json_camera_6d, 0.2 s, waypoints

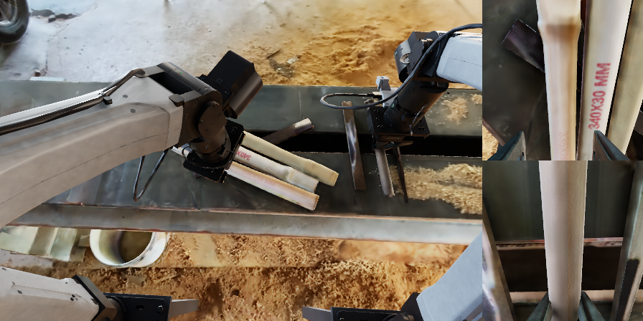R 307 -36 605, 2 49 87, 100 5 -5, 19. L -36 -1 528, 9 25 96, 42 -89 19, 47. Camera 554, -3 -44 -90
{"right": {"position": [0.307, -0.036, 0.605], "rotation": [0.066, -0.873, 0.483, 0.998, 0.045, -0.054], "gripper": 0.019}, "left": {"position": [-0.036, -0.001, 0.528], "rotation": [-0.904, -0.385, 0.187, 0.418, -0.888, 0.190], "gripper": 0.047}}

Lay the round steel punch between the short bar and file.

{"right": {"position": [0.304, -0.043, 0.614], "rotation": [0.045, -0.896, 0.442, 0.999, 0.029, -0.043], "gripper": 0.003}, "left": {"position": [-0.040, 0.003, 0.531], "rotation": [-0.911, -0.374, 0.173, 0.405, -0.889, 0.215], "gripper": 0.047}}
